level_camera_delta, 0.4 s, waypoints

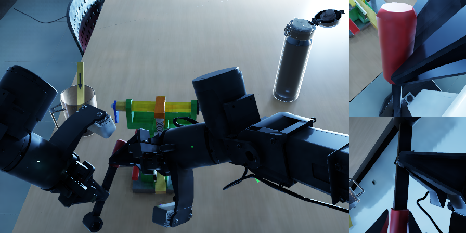R -80 401 366, -89 42 16, -43 -69 -58, 17. L -111 438 334, 57 80 19, 64 -29 -71, 6. Camera 600, 0 65 76, 100 0 0

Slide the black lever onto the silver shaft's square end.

R500500500500500499511 L499500500500499500494
